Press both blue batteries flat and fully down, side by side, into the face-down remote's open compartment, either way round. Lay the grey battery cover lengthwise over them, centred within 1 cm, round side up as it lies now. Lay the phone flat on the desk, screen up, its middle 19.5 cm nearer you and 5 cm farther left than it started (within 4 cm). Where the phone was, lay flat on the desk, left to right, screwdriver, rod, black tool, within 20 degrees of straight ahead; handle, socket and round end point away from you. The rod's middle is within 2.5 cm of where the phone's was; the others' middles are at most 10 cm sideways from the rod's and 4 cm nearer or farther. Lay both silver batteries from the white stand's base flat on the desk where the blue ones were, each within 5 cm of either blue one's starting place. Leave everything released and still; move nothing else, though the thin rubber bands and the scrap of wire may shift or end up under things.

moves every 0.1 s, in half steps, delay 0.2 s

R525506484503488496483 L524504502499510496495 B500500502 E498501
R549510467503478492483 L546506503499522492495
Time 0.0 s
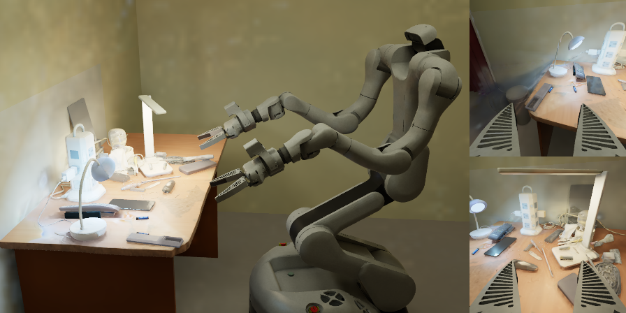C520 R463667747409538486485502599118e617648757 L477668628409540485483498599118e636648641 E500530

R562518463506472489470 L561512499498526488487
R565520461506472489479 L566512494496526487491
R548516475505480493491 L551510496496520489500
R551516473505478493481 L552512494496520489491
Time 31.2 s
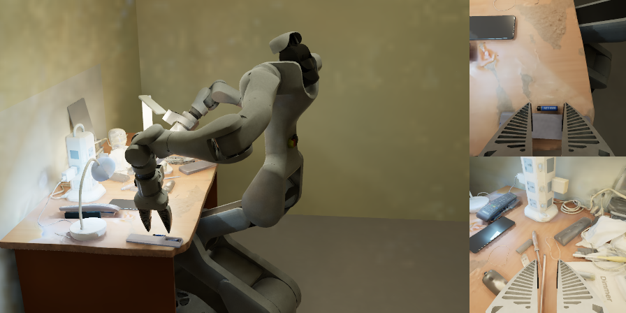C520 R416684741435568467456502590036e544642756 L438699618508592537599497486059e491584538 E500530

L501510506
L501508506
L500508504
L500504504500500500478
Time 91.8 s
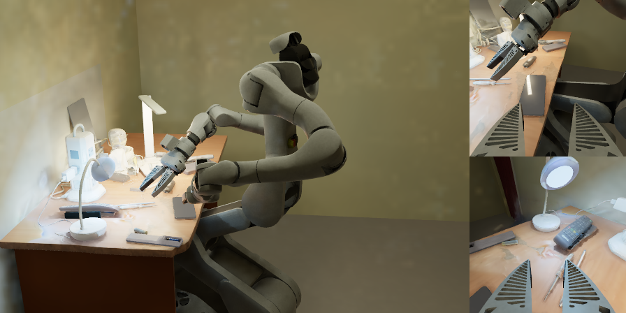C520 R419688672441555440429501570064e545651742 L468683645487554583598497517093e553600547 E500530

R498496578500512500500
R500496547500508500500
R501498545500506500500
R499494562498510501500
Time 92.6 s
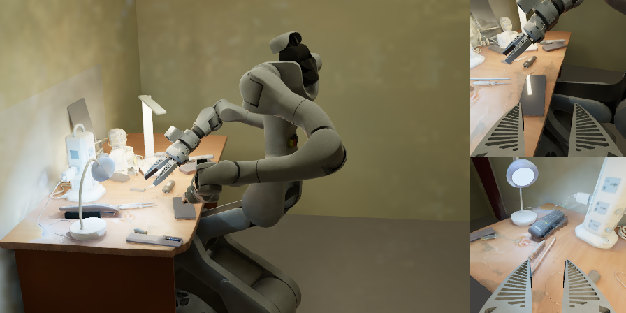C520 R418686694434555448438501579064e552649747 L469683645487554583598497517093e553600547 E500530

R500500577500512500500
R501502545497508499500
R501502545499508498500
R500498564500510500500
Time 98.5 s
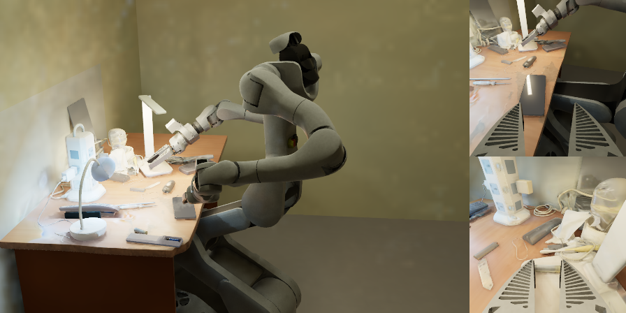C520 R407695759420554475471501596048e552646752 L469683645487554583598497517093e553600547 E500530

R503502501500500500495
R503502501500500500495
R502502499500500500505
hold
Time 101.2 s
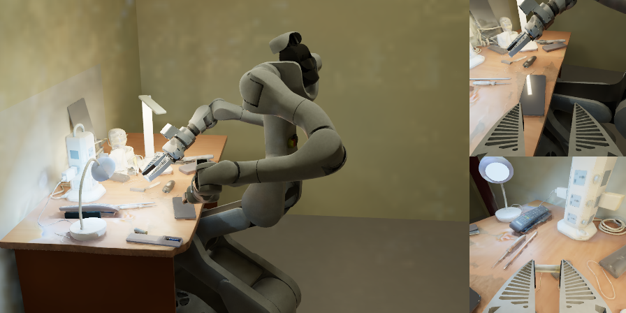C520 R413689709435555448439502579048e548647750 L469683645487554583598497517093e553600547 E500530

R499494437501488502500
R501494425501484502500
R496490454501490502500
R495492457499492503500
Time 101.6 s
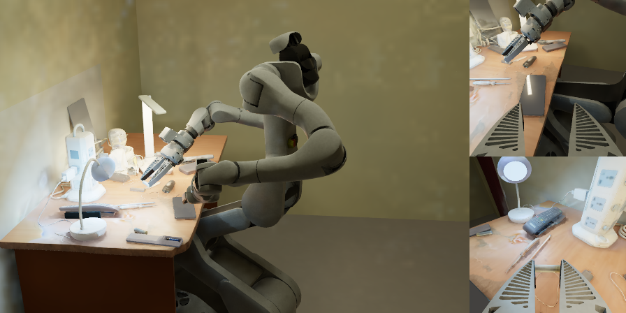C520 R414690697439555443433502574048e546648748 L469683645487554583598497517093e553600547 E500530

R499498439499488503500
R501498425499486503500
R494492455501490502500
R494492454501490502500
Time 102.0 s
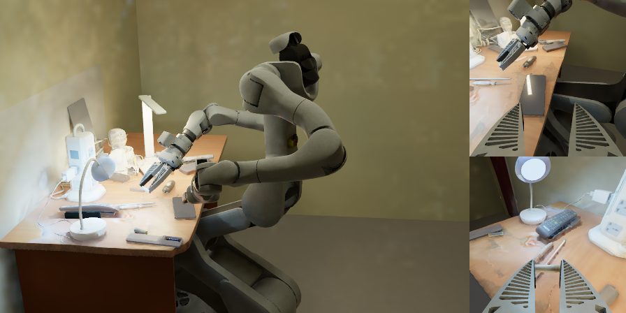C520 R415691684444555438427502568048e542649745 L469683645487554583598497517093e553600547 E500530

R498498440501488502500e477504478
R501498425499486503500
R499494451499490503500
R497492452499490503500
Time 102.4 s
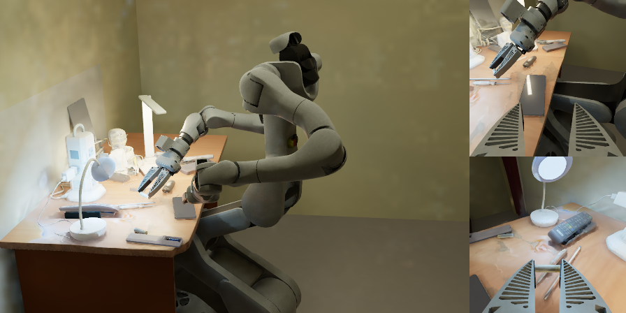C520 R415692675448555435423502563048e539649742 L468683645487554583598497517093e553600547 E500530

R497496438499488503500
R500496423499486503500
R495492453499490503500
R495494457499490503500
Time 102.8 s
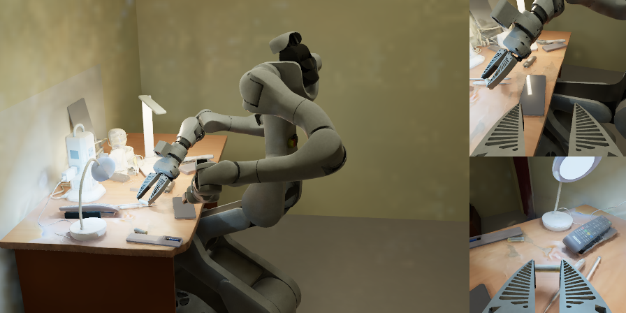C520 R416693663453555431418502557048e535649739 L468683645487554583598497517093e553600547 E500530

R496502454501490502500
R499500451501490502500
R496496462499492503500
R495504478
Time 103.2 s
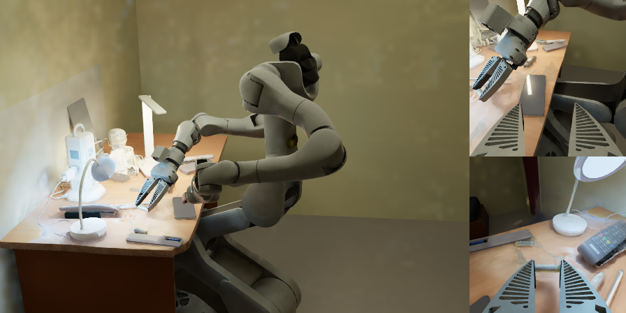C520 R417695654458555428414502551048e532649736 L468683645487554583598497517093e553600547 E500530

R494510489
R496512493
R497512495
R497512495
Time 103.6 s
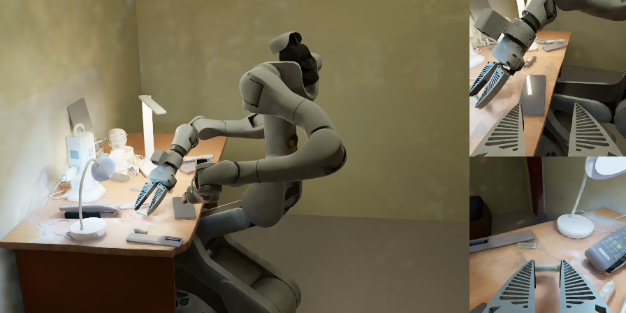C520 R416697650460555427413502549048e530649734 L468683645487554583598497517093e553600547 E500530

R497506495
R498506496
R498508496
R498510496
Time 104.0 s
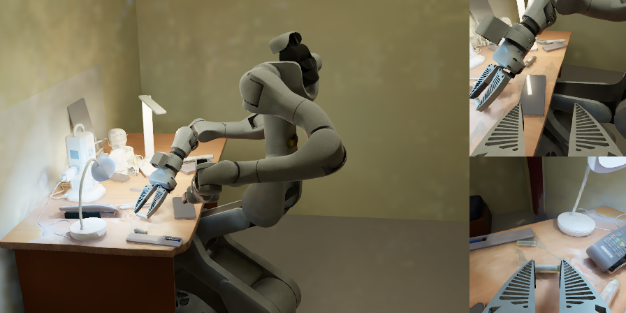C520 R416699650460555427413502549048e530650733 L468683645487554583598497517093e553600547 E500530

R498504496500500500518
R498500496500500500518
R498498496500500500512
hold
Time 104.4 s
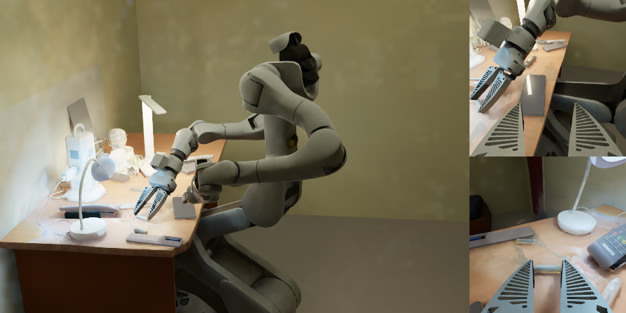C520 R416701650460554426413502549062e530650733 L468683645487554583598497517093e553600547 E500530

hold
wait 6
R503470505
R506440511
R502440512
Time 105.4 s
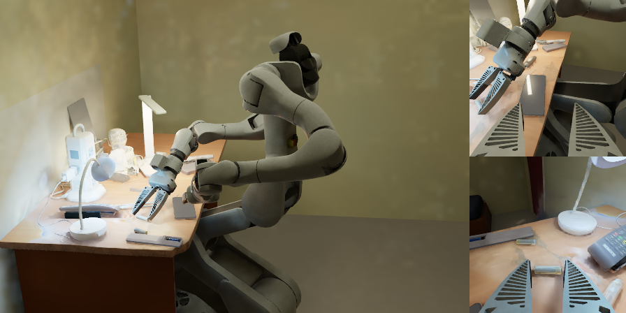C520 R416700650460555427413502549064e530650733 L468683645487554583598497517093e553600547 E500530

R512458532 L483500516498504501500
R524466553 L467498531494506501500
R530468566 L459494542491508500500
R524484541 L474496527494506501500
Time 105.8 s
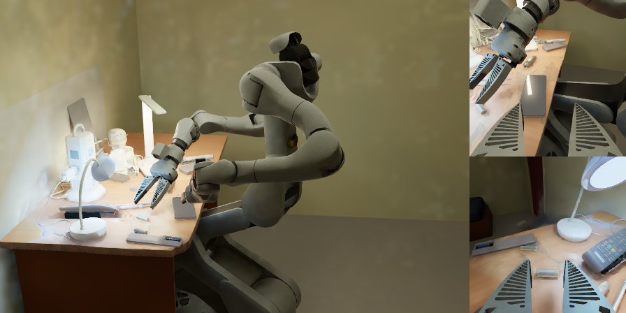C520 R418689656459554427413501549064e531648738 L466683648489556582599497516093e549602546 E500530

R526488541 L469498532494506501495
R532478551 L457502543491508500495
R535478563 L448498552489510501500
R527488542 L462496536494508501500
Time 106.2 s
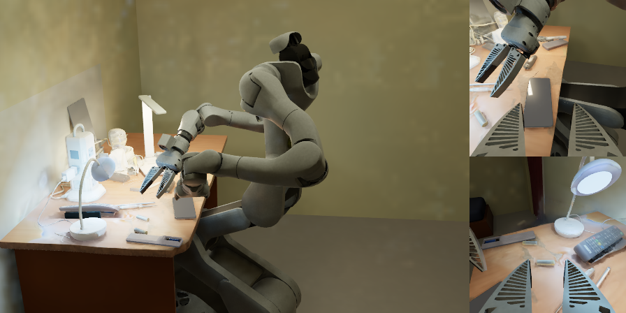C520 R422685664459554427413501549064e535647744 L460683653492560580599497512090e538608543 E500530

R528490544 L462496536494508501500
R533482553 L457502543491508500500
R535482563 L447498549489508501500
R528490540 L459496533492506502500
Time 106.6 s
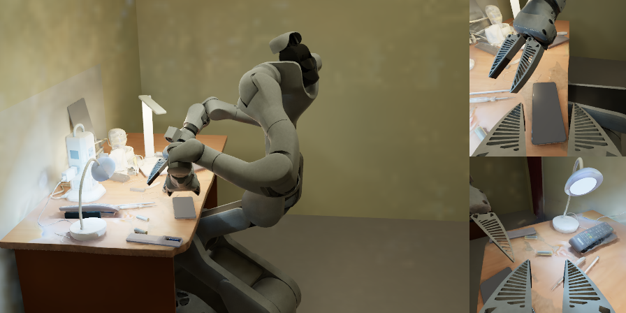C520 R428681676459555427413501549064e542645752 L452684663498565576600496506088e517615543 E500530

R529492541 L456496532493506504495
R533484553 L454502542491508500495
R536486564 L441500547489508501500
R528492540 L450494529493504504500
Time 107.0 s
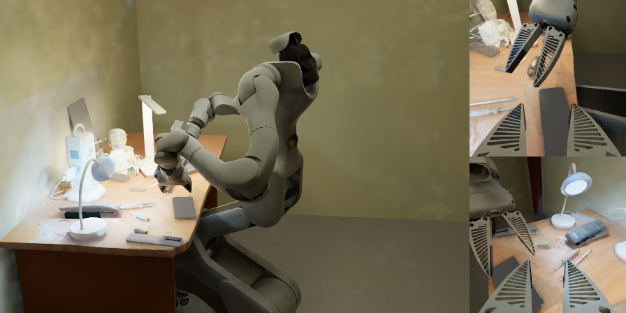C520 R432679685459555427413501549064e547642757 L446685670501569573600496502085e500618545 E500530

R527494538 L446492531492504506500
R531488545 L451504544490508503500
R534490555 L431496550488508504500
R525496530 L422492550489508506500
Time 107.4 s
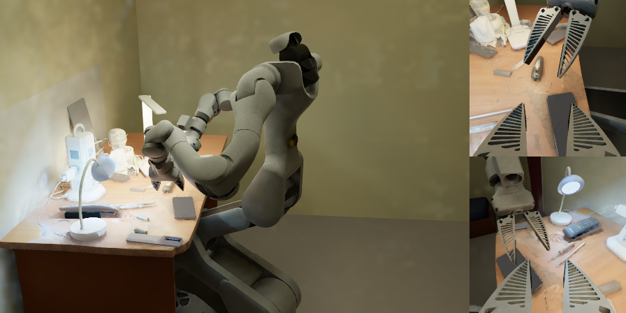C520 R437676695459555427413501550064e553639762 L439687677506573568600496497083e480618552 E500530

R514500509 L421488551490506507500
R506498499 L421488551490506507500
R504496498 L422488553492506506500
R504496498 L421486556492508506500
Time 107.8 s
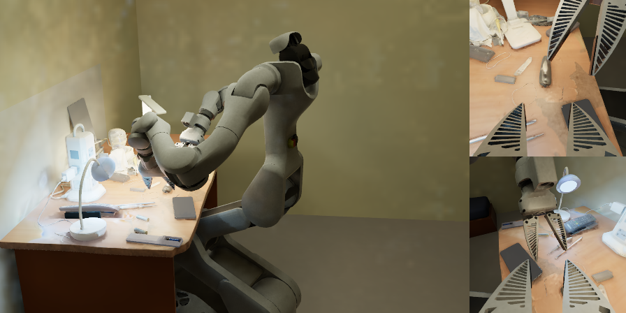C520 R440676701459555427413502550064e557637764 L430690687510579561599495490083e460615564 E500530

R504496498 L426490557492508506500e426470578
R504498498 L426486562492508506500
L429486558493506508500
L438486553495506507500
